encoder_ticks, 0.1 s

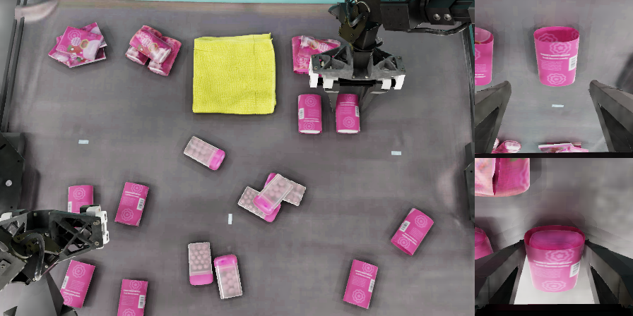R joints -40 21 23 19 62 39, 163 -185 16, -37 -1 -93, 0 -100 1, 41. L joints -34 -9 45 19 68 41, -61 266 69, 37 2 -93, -9 100 -1, 60. Camera -169 6 806, 28 1 -96, 2 -100 0
1592,2288,2314,2263,2748,2490,41,1661,1949,2565,2260,2816,2520,60

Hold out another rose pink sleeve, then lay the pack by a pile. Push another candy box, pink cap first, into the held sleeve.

1588,2289,2321,2265,2747,2485,30,1660,1966,2563,2257,2820,2519,60
